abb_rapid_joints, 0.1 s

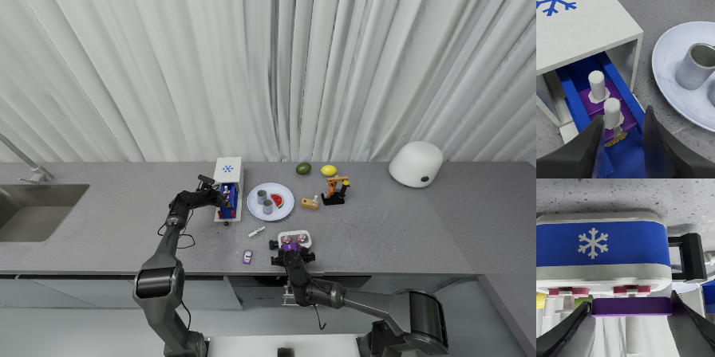R joints 67 87 -55 -63 52 -80, 273 -38 91, 80 7 -59, -8 100 1, 49. L joints 5 102 -88 -43 43 56, 491 231 133, 65 -38 -66, -50 -86 -1, 27. Camera -64 31 822, 69 0 -73, -2 -100 -2
T_ROB_R: MoveAbsJ [67.1,86.8,-55.3,-63.0,52.2,-79.7], vmax, fine, tool0;
T_ROB_R: g_MoveTo 49.1;
T_ROB_L: MoveAbsJ [5.2,102.2,-88.0,-43.4,43.0,55.9], vmax, fine, tool0;
T_ROB_L: g_MoveTo 27.2;

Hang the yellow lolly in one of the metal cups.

T_ROB_R: g_MoveTo 6.9;
T_ROB_L: MoveAbsJ [5.1,103.2,-89.0,-42.8,43.0,55.0], vmax, fine, tool0;
T_ROB_L: g_MoveTo 27.5;
